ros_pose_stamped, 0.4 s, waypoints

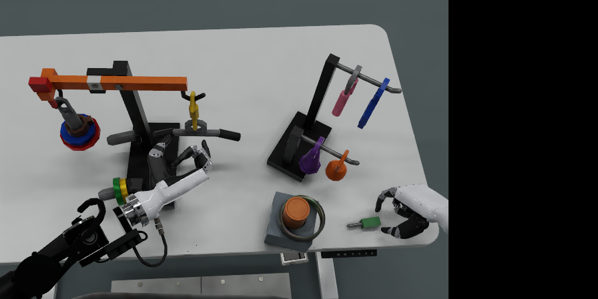R 313 -390 36, -6 79 -61, 100 7 -1, 34, tips -68 112 187, -75 169 204, -73 119 151, -92 124 140, -112 128 130. L 453 3 172, 97 -3 -26, -9 -97 -23, 60, tips 48 103 185, 50 195 193, 53 127 144, 74 131 135, 95 135 126. Camera 82 -48 894, 44 -3 -90, -7 -100 0
right_pose: {position: {x: 0.3128, y: -0.3904, z: 0.0361}, orientation: {x: -0.612, y: -0.656, z: -0.299, w: 0.327}}
right_gripper: {position: 0.0344}
right_thumb: {thumb_x: -0.0678, thumb_y: 0.1115, thumb_z: 0.1869}
right_index: {index_x: -0.0753, index_y: 0.1693, index_z: 0.2044}
right_middle: {middle_x: -0.0726, middle_y: 0.1190, middle_z: 0.1510}
right_ring: {ring_x: -0.0921, ring_y: 0.1238, ring_z: 0.1401}
right_little: {little_x: -0.1117, little_y: 0.1284, little_z: 0.1299}
left_pose: {position: {x: 0.4525, y: 0.0027, z: 0.1717}, orientation: {x: -0.787, y: 0.106, z: -0.604, w: 0.065}}
left_gripper: {position: 0.0601}
left_thumb: {thumb_x: 0.0484, thumb_y: 0.1026, thumb_z: 0.1848}
left_index: {index_x: 0.0503, index_y: 0.1950, index_z: 0.1934}
left_middle: {middle_x: 0.0531, middle_y: 0.1266, middle_z: 0.1435}
left_ring: {ring_x: 0.0740, ring_y: 0.1309, ring_z: 0.1349}
left_little: {little_x: 0.0945, little_y: 0.1345, little_z: 0.1263}

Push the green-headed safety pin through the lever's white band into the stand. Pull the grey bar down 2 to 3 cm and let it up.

right_pose: {position: {x: 0.3128, y: -0.3904, z: 0.0361}, orientation: {x: -0.611, y: -0.656, z: -0.298, w: 0.326}}
right_gripper: {position: 0.0401}
right_thumb: {thumb_x: -0.0677, thumb_y: 0.1122, thumb_z: 0.1867}
right_index: {index_x: -0.0753, index_y: 0.1686, index_z: 0.2043}
left_pose: {position: {x: 0.4662, y: -0.0157, z: 0.1452}, orientation: {x: -0.840, y: 0.034, z: -0.541, w: -0.023}}
left_gripper: {position: 0.0666}
left_thumb: {thumb_x: 0.0484, thumb_y: 0.1028, thumb_z: 0.1848}
left_index: {index_x: 0.0503, index_y: 0.1948, index_z: 0.1934}
left_ring: {ring_x: 0.0739, ring_y: 0.1309, ring_z: 0.1348}
